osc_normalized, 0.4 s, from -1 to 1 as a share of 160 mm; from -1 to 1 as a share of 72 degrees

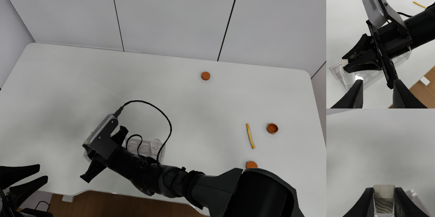R 224 182 141, 38 82 -43, 91 -42 0, 18. L 100 218 273, 64 -57 -51, -65 -76 2, 25. Camera 19 -49 749, 49 6 -87, 13 -99 0

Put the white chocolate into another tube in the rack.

[-0.001, -0.001, -0.003, 0.000, 0.000, 0.000, 0.43, 0.000, 0.000, 0.000, 0.000, 0.000, 0.000, 0.47]
